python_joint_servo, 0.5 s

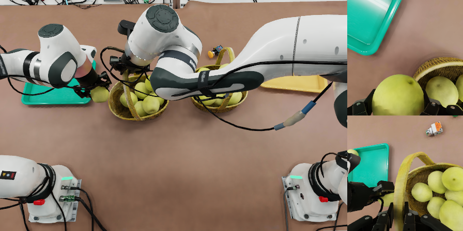R joints 41 31 26 -89 -17 145 72, 363 199 278, 19 44 -88, 5 -90 -44, 20. L joints -4 -8 -22 -153 -12 143 -46, 355 341 119, -8 -7 -99, 49 -87 2, 71. Camera -53 20 938, 35 1 -94, -1 -100 -1
right.servo_j([0.711, 0.539, 0.459, -1.546, -0.300, 2.523, 1.254])
right.gripper.move(0.020)
left.servo_j([-0.078, -0.138, -0.382, -2.673, -0.217, 2.499, -0.797])
left.gripper.move(0.071)

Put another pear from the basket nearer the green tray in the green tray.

right.servo_j([0.710, 0.541, 0.460, -1.553, -0.300, 2.517, 1.248])
right.gripper.move(0.000)
left.servo_j([0.007, -0.139, -0.273, -2.685, -0.200, 2.443, -0.580])
left.gripper.move(0.031)
